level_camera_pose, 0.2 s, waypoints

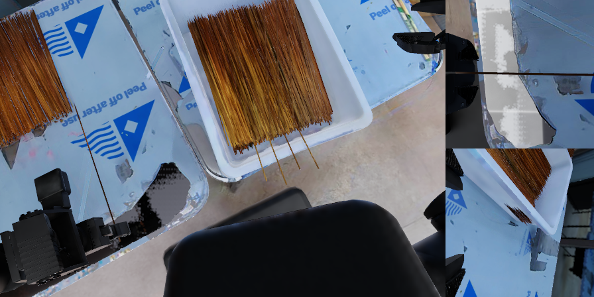R 412 636 431, -67 59 45, 58 4 82, 82. L -238 707 -55, 12 99 0, 91 -11 40, 2. Camera 823, 0 98 20, 100 0 0
R603659358433559545558504582082 L440677236512599500591489540002

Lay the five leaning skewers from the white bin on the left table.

L433680232509600499590492542000
